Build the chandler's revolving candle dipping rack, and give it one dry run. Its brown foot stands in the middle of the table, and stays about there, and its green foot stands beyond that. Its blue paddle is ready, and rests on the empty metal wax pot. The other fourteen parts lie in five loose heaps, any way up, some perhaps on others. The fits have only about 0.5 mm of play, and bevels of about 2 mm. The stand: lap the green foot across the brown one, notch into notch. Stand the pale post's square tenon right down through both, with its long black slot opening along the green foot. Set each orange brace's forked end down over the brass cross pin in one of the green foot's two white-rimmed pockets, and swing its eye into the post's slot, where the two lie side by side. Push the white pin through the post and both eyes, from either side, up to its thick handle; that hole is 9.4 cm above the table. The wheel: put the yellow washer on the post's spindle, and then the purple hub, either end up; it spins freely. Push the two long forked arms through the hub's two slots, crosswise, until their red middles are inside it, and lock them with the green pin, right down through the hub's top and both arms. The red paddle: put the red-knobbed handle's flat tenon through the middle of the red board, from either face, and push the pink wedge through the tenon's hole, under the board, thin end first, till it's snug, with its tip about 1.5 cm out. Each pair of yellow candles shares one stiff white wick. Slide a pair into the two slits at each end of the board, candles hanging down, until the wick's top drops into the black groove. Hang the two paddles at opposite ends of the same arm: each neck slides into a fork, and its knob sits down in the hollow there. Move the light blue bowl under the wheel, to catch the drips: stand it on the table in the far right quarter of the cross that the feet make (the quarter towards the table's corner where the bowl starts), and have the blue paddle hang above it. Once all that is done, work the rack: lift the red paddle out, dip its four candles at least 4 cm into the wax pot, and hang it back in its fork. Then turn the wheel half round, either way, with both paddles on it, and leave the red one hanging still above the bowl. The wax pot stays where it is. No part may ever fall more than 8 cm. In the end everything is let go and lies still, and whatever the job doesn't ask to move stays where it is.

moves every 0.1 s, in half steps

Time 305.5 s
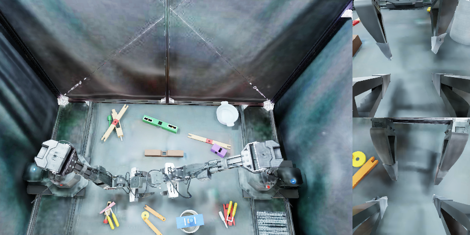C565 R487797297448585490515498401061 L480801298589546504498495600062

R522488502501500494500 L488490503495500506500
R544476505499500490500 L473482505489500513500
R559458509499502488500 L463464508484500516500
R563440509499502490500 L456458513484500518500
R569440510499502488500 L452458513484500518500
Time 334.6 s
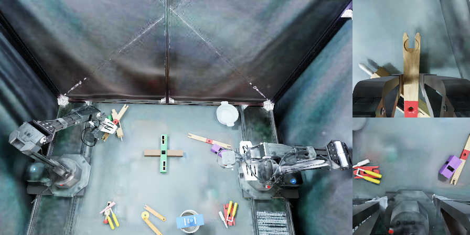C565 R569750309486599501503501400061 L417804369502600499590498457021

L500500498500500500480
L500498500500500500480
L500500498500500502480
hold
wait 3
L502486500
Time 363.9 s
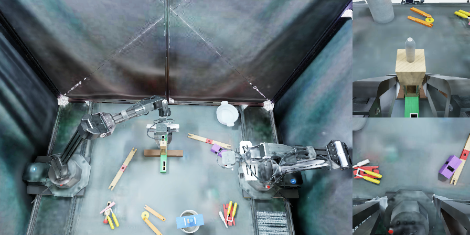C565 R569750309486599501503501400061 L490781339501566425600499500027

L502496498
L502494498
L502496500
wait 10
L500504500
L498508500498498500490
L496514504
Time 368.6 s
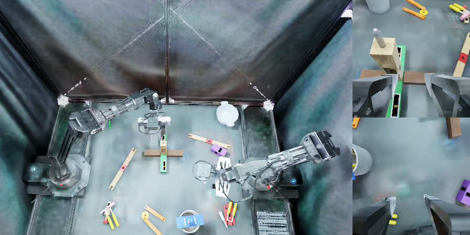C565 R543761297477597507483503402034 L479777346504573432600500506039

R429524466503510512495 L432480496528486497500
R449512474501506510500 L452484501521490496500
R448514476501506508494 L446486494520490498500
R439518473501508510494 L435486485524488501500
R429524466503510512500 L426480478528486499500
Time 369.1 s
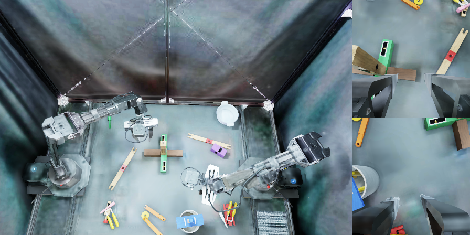C565 R530768291473596511476504403026 L466774343509584446599498514039

R450514476501506508500 L447486484520490500500
R450512476501506510500 L450490478520490500500
R442516475501508510500 L443492471522488502500
R433522468501508512500 L434486462524488501500
R447510474501504510500 L449490470518490502500
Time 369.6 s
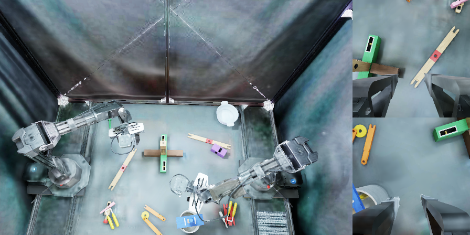C565 R519775285470594514469504405026 L453770337513591461598495521039

R447512474501506510500 L451494470518490502500
R441516471501508510500 L443494466522488502500
R433520468501510512500 L436490457524488503500
R449512474501506510500 L453496469518492502500
R446512476501506510500 L457498467518492502500
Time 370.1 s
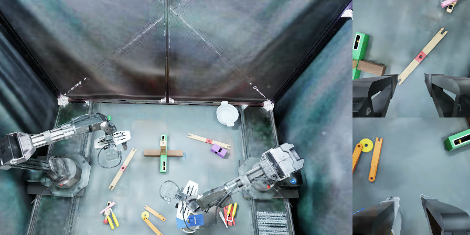C565 R508782280467593517463504407026 L441768329515596476596493528039

R439516471501508512500 L454498461522490502500
R431522466502510514500 L447494450524490503500
R451508474501506510500 L464498466516494504500
R453510475501504510500 L471500469514494504500
R443516473501508512500 L472502465516490504500
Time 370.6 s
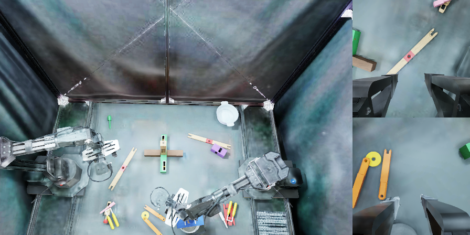C565 R497790275464591521456504410026 L432766320515598490593489534039

R433524468500510514500 L467500452518492502500
R453508475501506512500 L477502467512496501500
R456508479501506512500 L484502478508498503500
R458508481501506512500 L488504483506496505500
R460508481501506510500 L490502479506498503500
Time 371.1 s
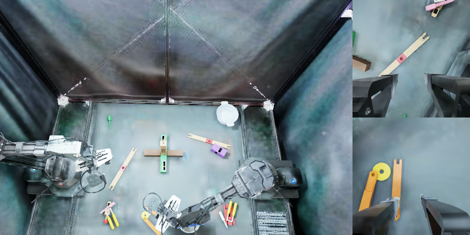C565 R488799271462589525450503413026 L426764312516599497592486536039

R464502484501504510500 L490504481506498503500
R470496485499502510500 L494504485506498503500
R477486489499502508500 L497506492
R481486492499500508500 L502508498
R485484494499500508500 L504508502
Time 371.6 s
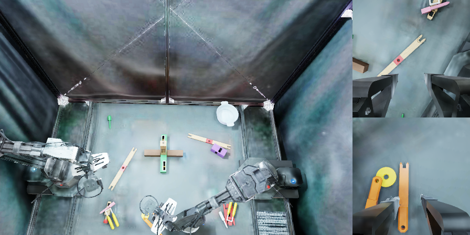C565 R484804269461588527449503414026 L424764309516599499592486535039

R485488494499502508500 L504506504
R485486494497502508500 L506506505
R485488494497500508500 L506506505
R483484494497500508500 L504506502
R484480498499500508500 L504502502
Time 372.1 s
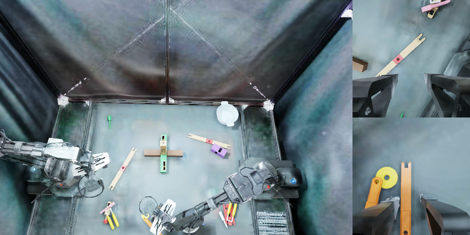C565 R483807269460588527448502415026 L425765309515599500592486536039

R488474499499500506500
R488472497499500506500
R488472499499500506500
R490472497499500506500
R492470499499500506500
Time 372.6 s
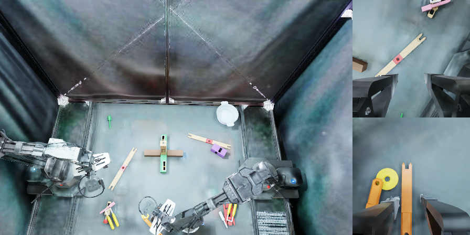C565 R482807269460588527448503415026 L425765309514599500592487536039

R492472499497500506500
R492474497497500506500
R494474497
R496482498
R498490500
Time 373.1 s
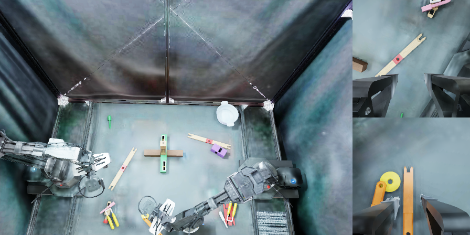C565 R481804269458587527448501415026 L425765309514599500592487536039

hold
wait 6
R500508500
R498516502
R496518504
R496522502
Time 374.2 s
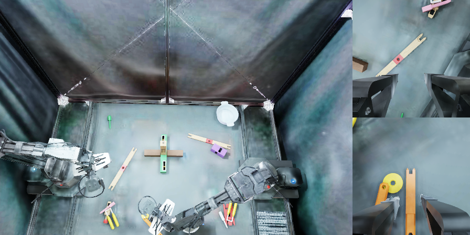C565 R480803268456586526448499415026 L425765309514599500592487536039

R500522504
R502522504
R502524504
R501524506
R502524504
R502518504
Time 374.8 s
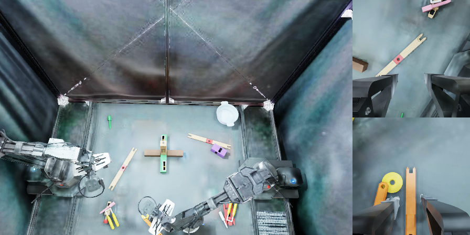C565 R480805268457587526448500414026 L425765309514599500592487536039

R500508504
R500506502
hold
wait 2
R496504502
R494508503
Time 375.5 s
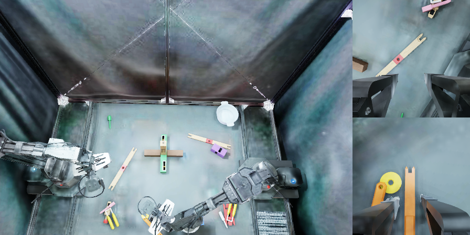C565 R480807269458587526448500415026 L425765309514599500592487536039

R493512505
R493510505
R494510501
R496512502
R498508500
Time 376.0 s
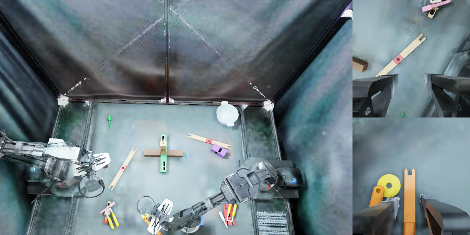C565 R479809269458587526448500415026 L425765309514599500592487536039

R502506498
R504504498
R504502498
R504502500
R506504501
R506502499
R506504499
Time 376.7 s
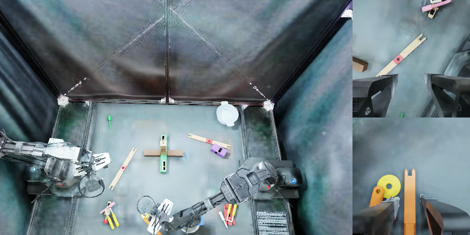C565 R479810269457587526448500415026 L425765309514599500592487536039

R502500498
hold
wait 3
R502500500500500500474
R502500500500500500474
R502500500500500500485
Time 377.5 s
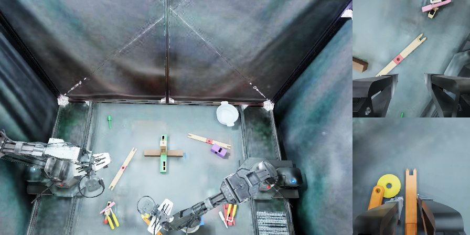C565 R479810269457587526448500415015 L425765309514599500592487536039

R502500500500500500485
R502502500500500500485
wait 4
R502486502
R502474502
R503454506496504500490
R501436508492508501490
R502436520481516506490
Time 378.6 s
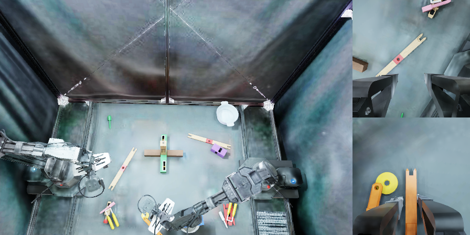C565 R481807270460588526447501415015 L425765309514599500592487536039

R504446535473526509490
R507458547467532508490
R509462547465534508490
R511466546465534508490
R512466540465534508490
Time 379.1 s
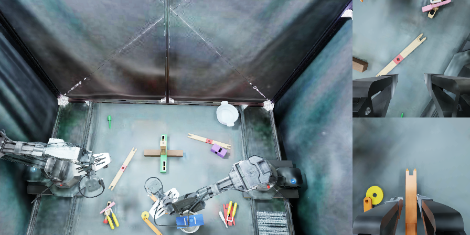C565 R485801279462591515428481433015 L425765309514599500592487536039

R512468538465534508490
R512468538465534508490
R514468538465536508490
R514468536465536508490
R512468534465534508490
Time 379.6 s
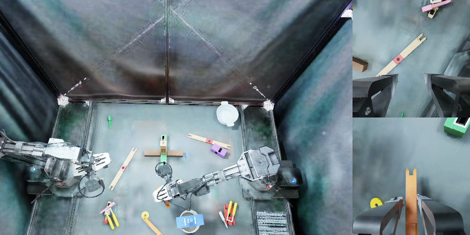C565 R489797287461592501415465462015 L425765309514599500592487536039

R510470535465534508490
R510470535465536510490
R512472536465534508490
R510472533465534508490
R508470535465534508490
